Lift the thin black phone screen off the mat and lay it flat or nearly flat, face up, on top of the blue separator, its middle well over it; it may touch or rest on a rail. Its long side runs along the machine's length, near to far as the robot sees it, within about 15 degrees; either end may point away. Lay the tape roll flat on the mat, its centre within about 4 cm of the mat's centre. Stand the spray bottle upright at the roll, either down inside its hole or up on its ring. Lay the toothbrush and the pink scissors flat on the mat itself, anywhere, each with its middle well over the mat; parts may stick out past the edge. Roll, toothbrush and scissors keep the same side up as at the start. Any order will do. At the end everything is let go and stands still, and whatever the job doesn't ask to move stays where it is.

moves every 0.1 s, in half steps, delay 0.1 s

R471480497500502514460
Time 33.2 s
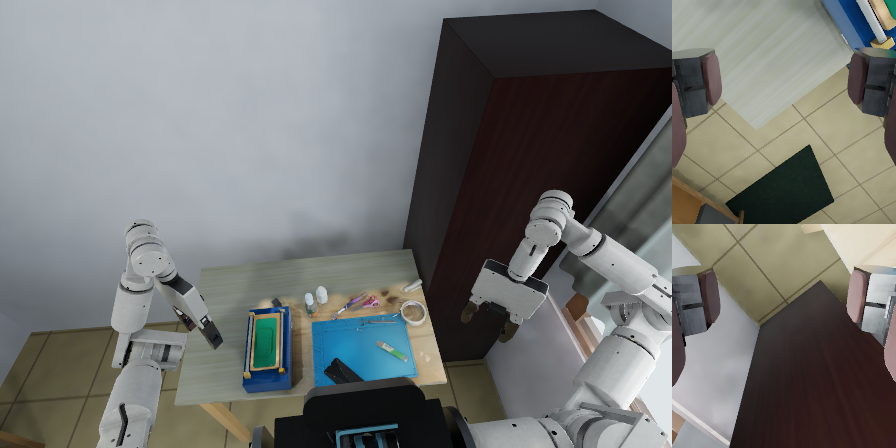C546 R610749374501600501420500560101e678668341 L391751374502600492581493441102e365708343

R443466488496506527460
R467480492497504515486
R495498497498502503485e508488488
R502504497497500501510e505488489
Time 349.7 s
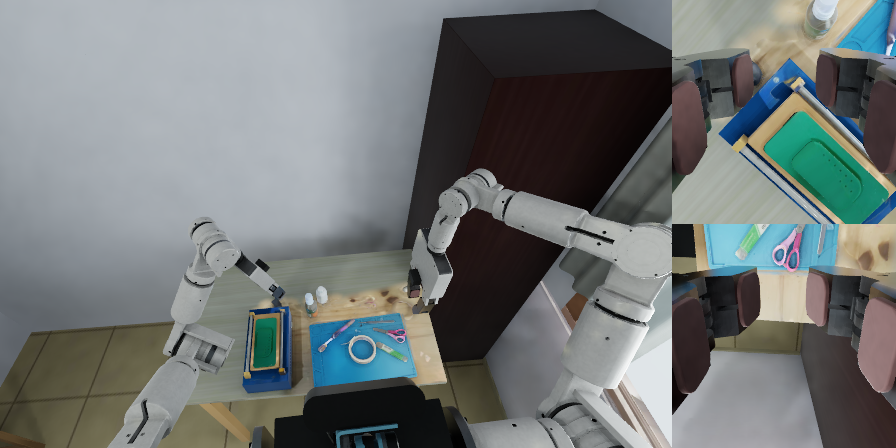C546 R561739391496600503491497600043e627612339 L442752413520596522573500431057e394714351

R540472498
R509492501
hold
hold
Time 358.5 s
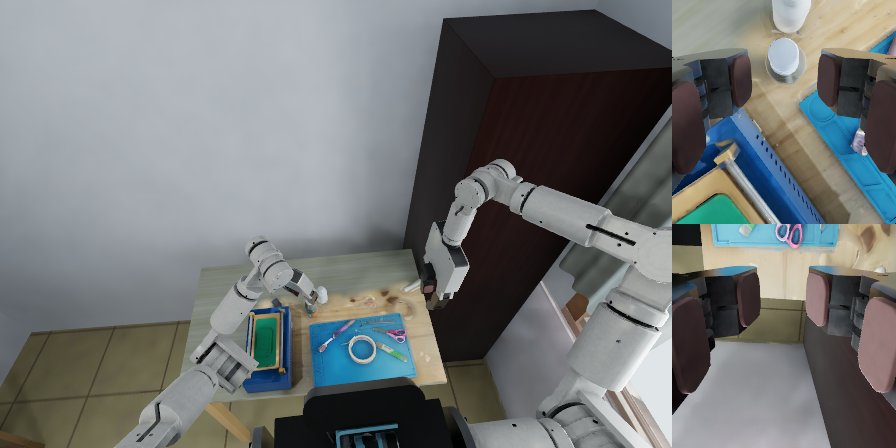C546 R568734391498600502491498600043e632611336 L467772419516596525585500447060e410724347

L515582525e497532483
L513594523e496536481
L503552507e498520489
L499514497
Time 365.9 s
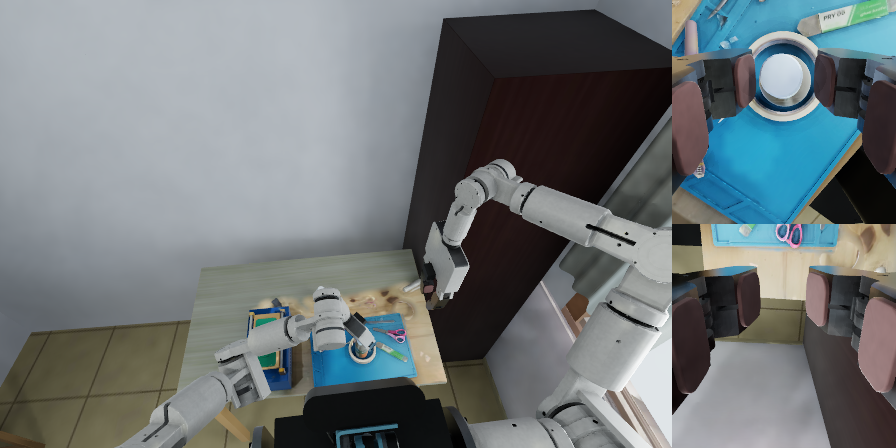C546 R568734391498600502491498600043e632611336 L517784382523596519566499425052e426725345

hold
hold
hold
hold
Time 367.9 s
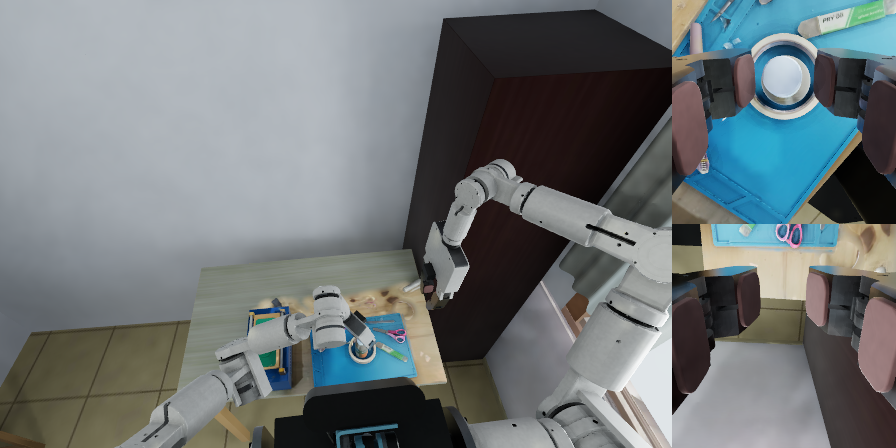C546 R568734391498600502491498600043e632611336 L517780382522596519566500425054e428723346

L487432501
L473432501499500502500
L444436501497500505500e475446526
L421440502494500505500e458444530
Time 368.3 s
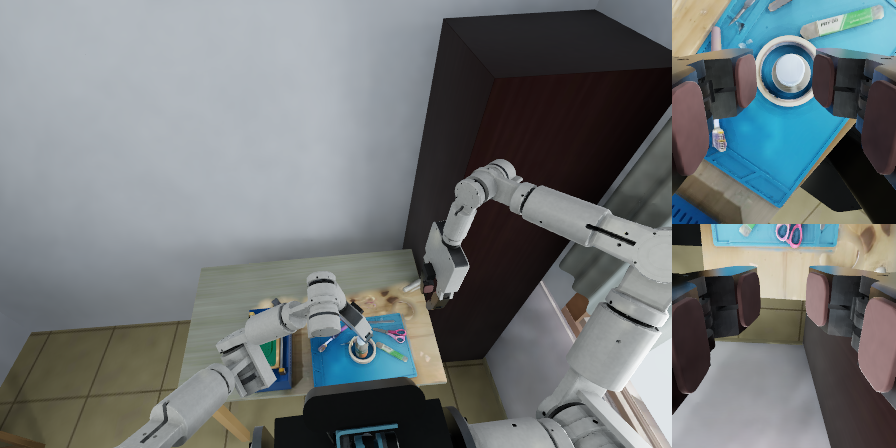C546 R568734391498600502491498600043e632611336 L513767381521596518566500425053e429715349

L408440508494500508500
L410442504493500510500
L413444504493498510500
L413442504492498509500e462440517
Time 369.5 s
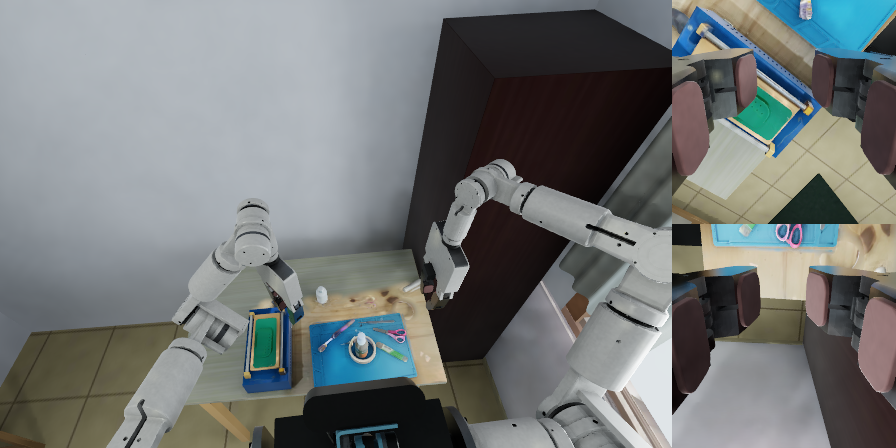C546 R568734391498600502491498600043e632611336 L459733382503600502566500425051e409685358

hold
hold
hold
hold
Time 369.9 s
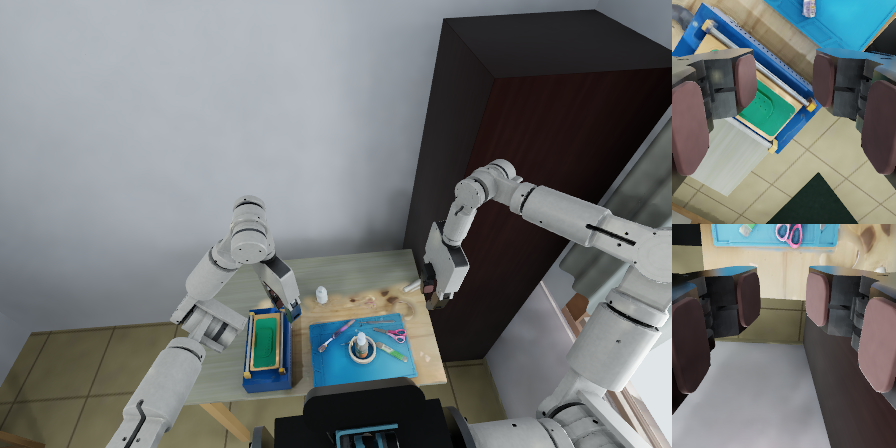C546 R568734391498600502491498600043e632611336 L458732382503600502566500425051e408684358

hold
hold
hold
hold
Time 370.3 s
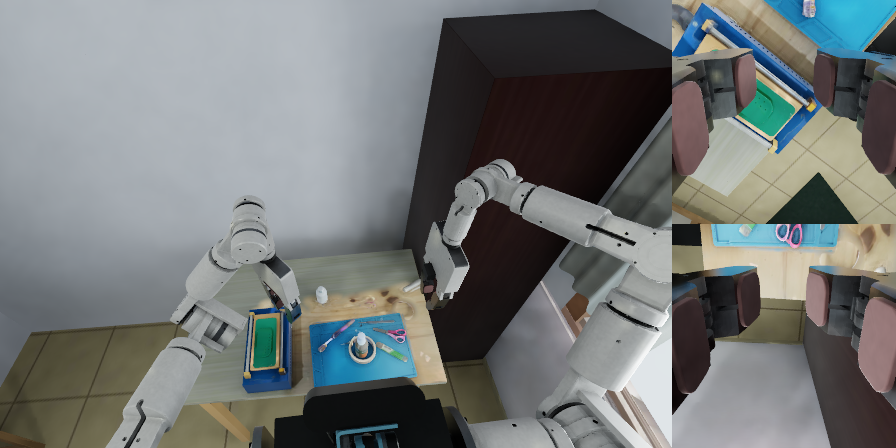C546 R568734391498600502491498600043e632611336 L458732382503600502566500425052e408684358

hold
hold
hold
hold
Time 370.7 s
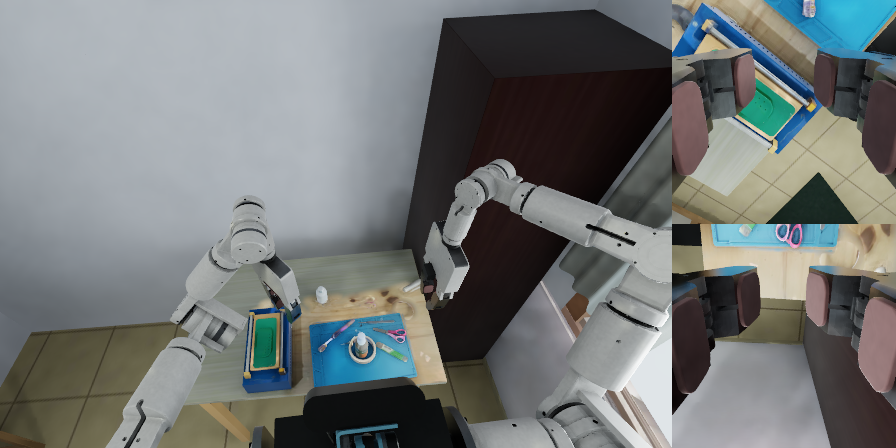C546 R568734391498600502491498600043e632611336 L458732382503600502566500425052e408684358

hold
hold
hold
hold
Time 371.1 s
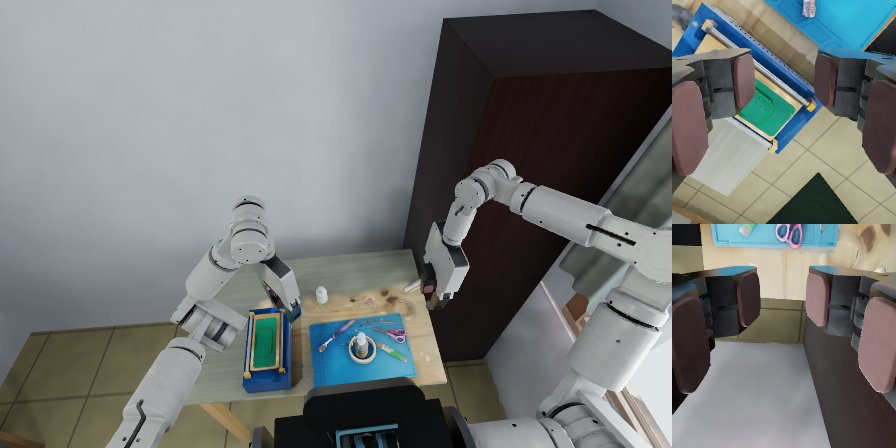C546 R568734391498600502491498600043e632611336 L458732382503600502566500425053e408684358

hold
hold
hold
hold
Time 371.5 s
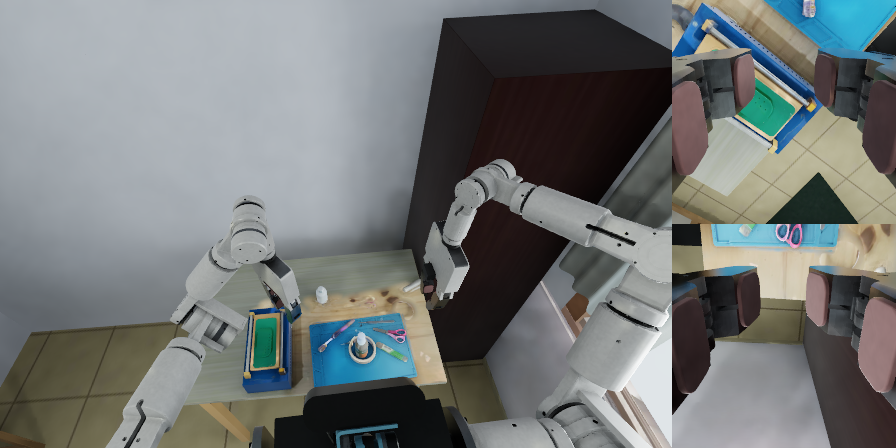C546 R568734391498600502491498600043e632611336 L458732382503600502566500425052e408684358

hold
hold
hold
hold
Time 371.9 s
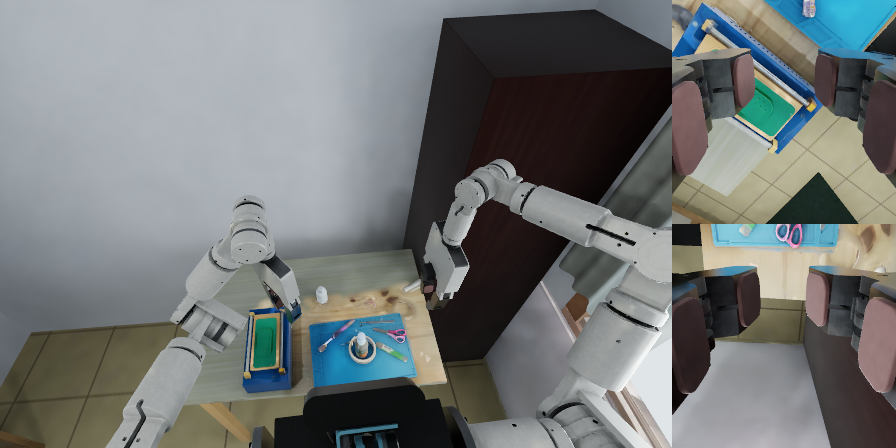C546 R568734391498600502491498600043e632611336 L458732382503600502566500425054e408684358

hold
hold
hold
hold
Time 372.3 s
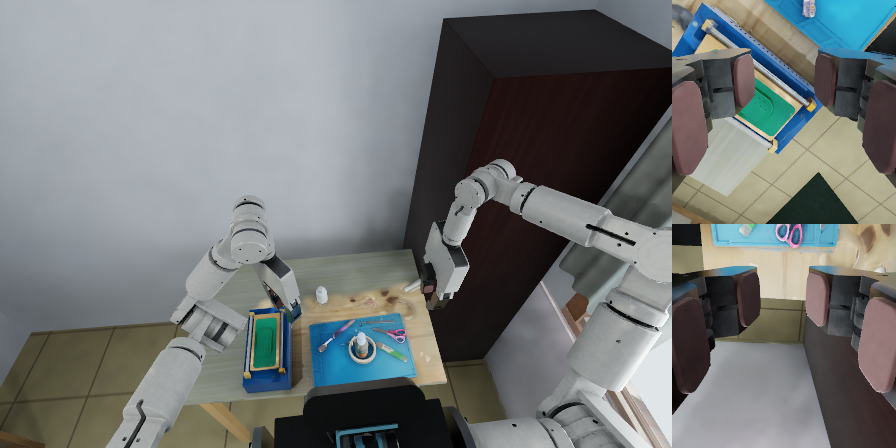C546 R568734391498600502491498600043e632611336 L458732382503600502566500425054e408684358

hold
hold
hold
hold
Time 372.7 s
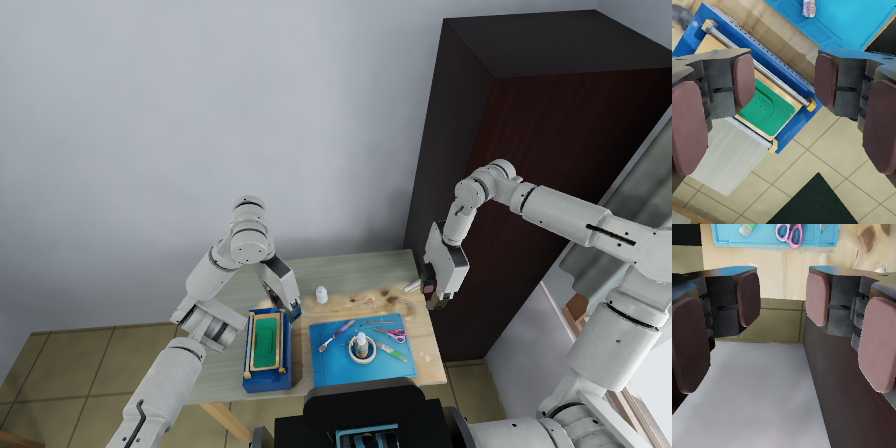C546 R568734391498600502491498600043e632611336 L458732382503600502566500425054e408684358

hold
hold
hold
hold
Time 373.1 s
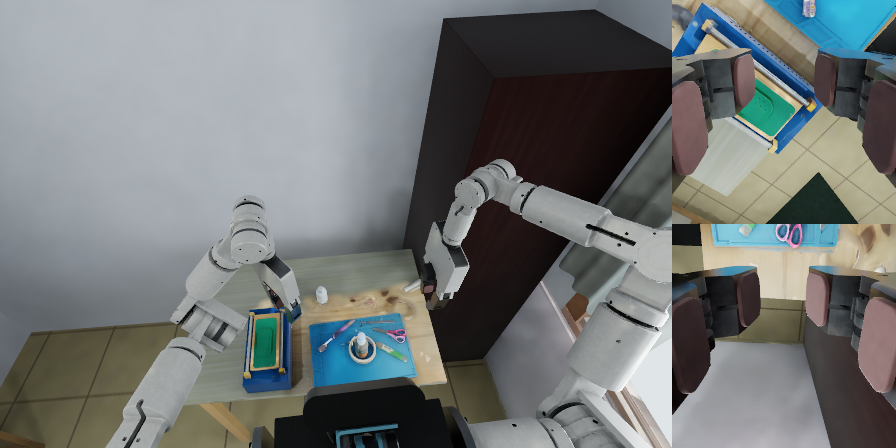C546 R568734391498600502491498600043e632611336 L458732382503600502566500425055e408684358

hold
hold
hold
hold
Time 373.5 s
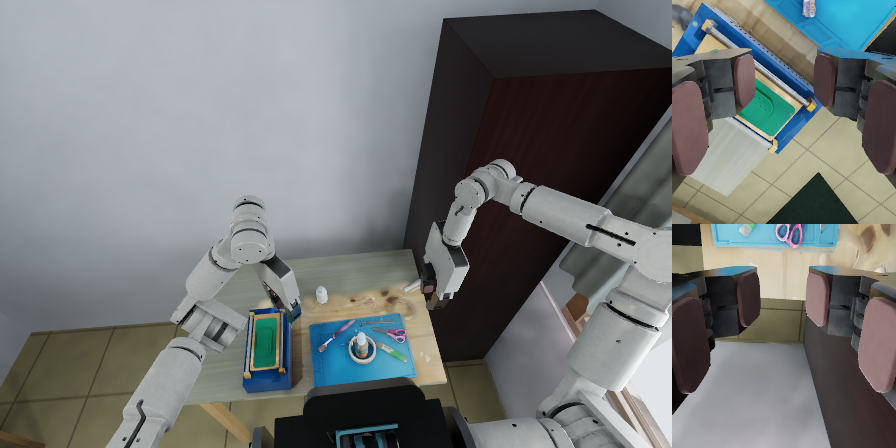C546 R568734391498600502491498600043e632611336 L458732382503600502566500425054e408684358

hold
hold
hold
hold
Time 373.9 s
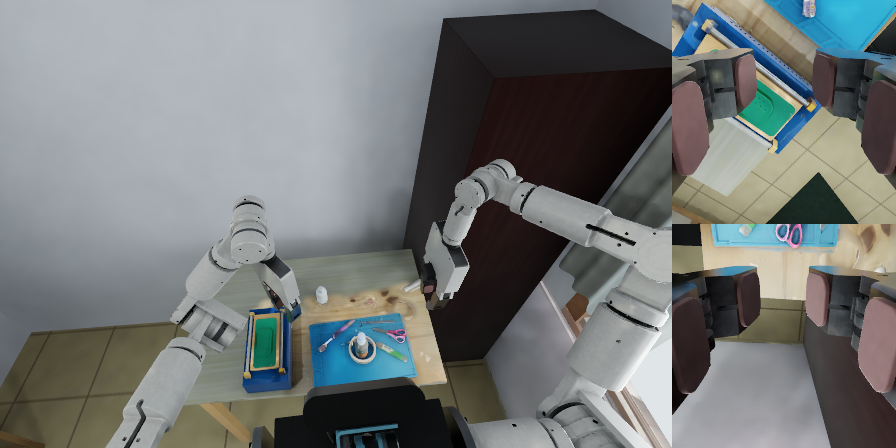C546 R568734391498600502491498600043e632611336 L458732382503600502566500425053e408684358

hold
hold
hold
hold
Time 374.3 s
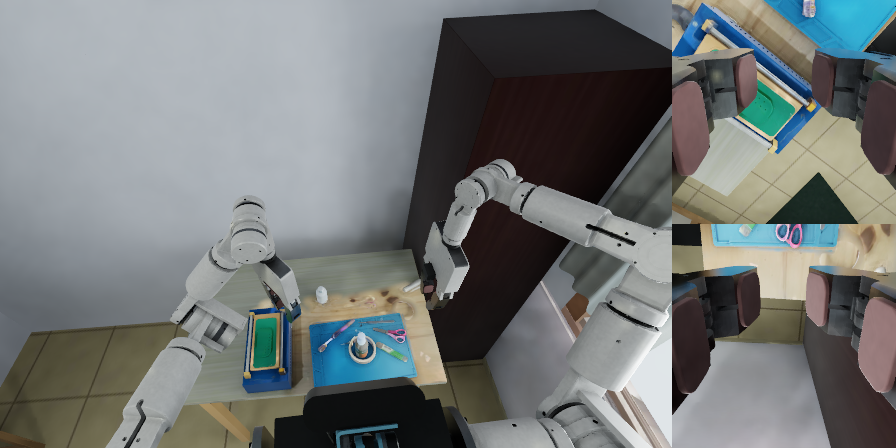C546 R568734391498600502491498600043e632611336 L458732382503600502566500425052e408684358

hold
hold
hold
hold
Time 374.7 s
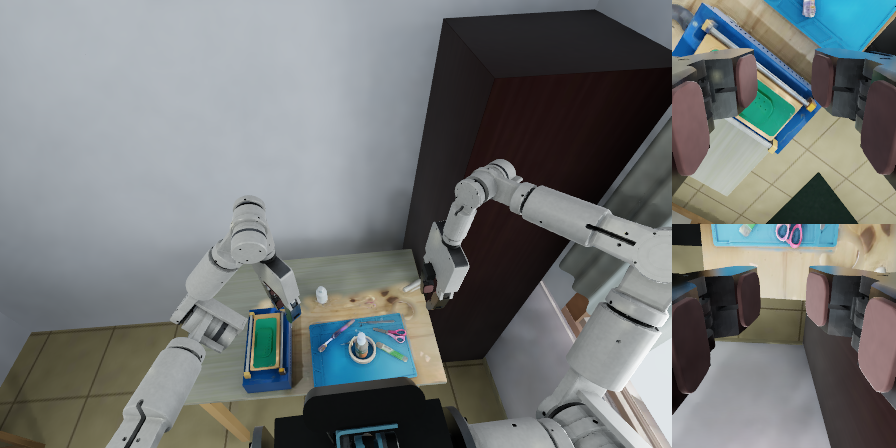C546 R568734391498600502491498600043e632611336 L458732382503600502566500425052e408684358

hold
hold
hold
hold
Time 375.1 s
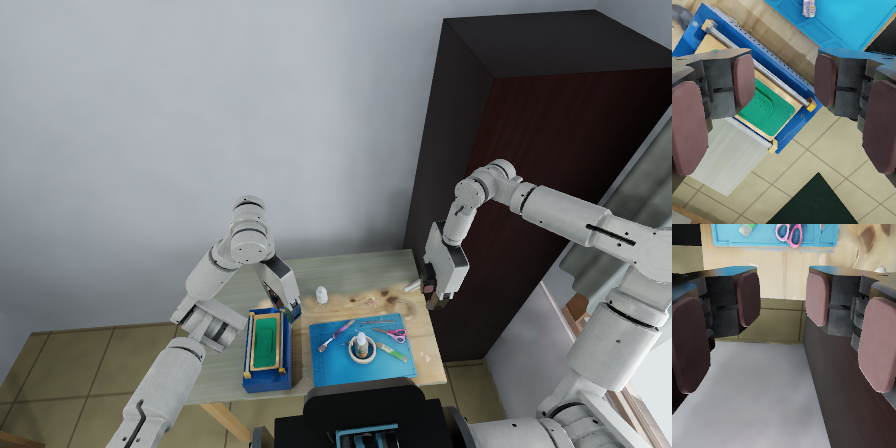C546 R568734391498600502491498600043e632611336 L458732382503600502566500425054e408684358

done
